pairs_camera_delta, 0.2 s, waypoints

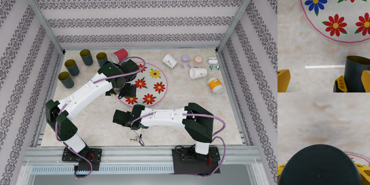R -4 145 923, 5 7 100, -99 -11 6, 67. L -84 3 854, -1 25 97, 100 6 -1, 87. Camera 955, -1 -50 -87

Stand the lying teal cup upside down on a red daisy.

R: position x=+9 y=-14 z=+2 rotation rx=+0.2 ry=-3.9 rz=+11.9 grip=-7 | L: position x=-14 y=-21 z=+17 rotation rx=+2.5 ry=+1.5 rz=-0.2 grip=-1
